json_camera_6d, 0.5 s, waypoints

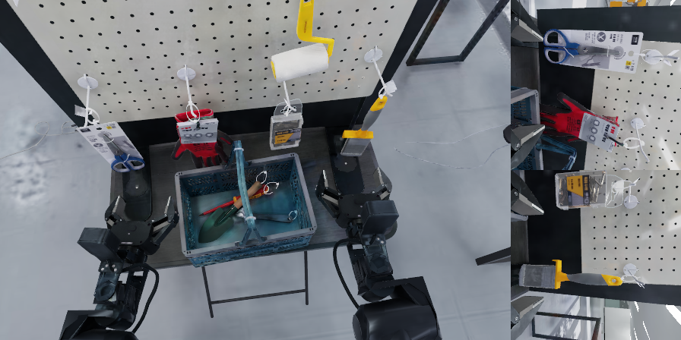R 191 -5 736, -5 -87 49, 100 -5 2, 103. L -221 49 742, 10 -85 52, 98 0 -19, 105. Camera 920, 0 -42 -91
{"right": {"position": [0.191, -0.005, 0.736], "rotation": [-0.005, -0.492, -0.871, 0.998, -0.050, 0.023], "gripper": 0.103}, "left": {"position": [-0.221, 0.049, 0.742], "rotation": [-0.163, -0.534, -0.830, 0.982, -0.004, -0.190], "gripper": 0.105}}

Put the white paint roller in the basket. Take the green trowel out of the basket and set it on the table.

{"right": {"position": [0.139, -0.068, 0.605], "rotation": [-0.013, -0.453, -0.891, 0.993, -0.114, 0.043], "gripper": 0.067}, "left": {"position": [-0.118, 0.053, 0.782], "rotation": [-0.056, -0.841, -0.538, 0.986, 0.039, -0.163], "gripper": 0.085}}
